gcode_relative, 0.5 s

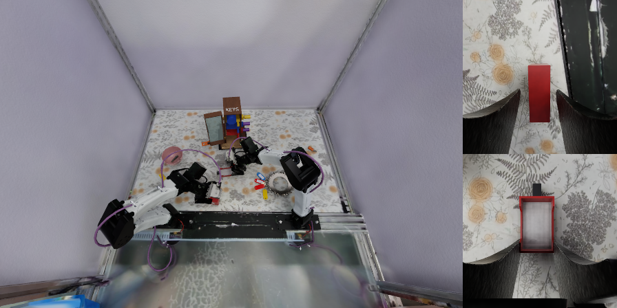R 272 18 26, -12 78 -61, 99 16 1, 49. L 105 124 57, -13 -63 -76, -98 20 0, 53. Camera -173 -1 957, 51 2 -86, 1 -100 -2

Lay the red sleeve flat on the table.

T1 G91 G1 X0.0 Y0.0 Z0.0 A-0.1 B0.2 C-0.3 S5.0
T2 G91 G1 X-1.1 Y-0.1 Z0.6 A0.0 B-0.2 C-0.2 S0.0
